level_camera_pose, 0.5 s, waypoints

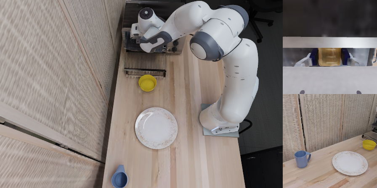R 31 929 821, 3 96 28, 100 -2 -4, 47. Camera 1084, 0 91 42, 100 0 0
R508732455503596528600498496047

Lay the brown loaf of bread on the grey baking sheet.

R506736457501597526600500497032
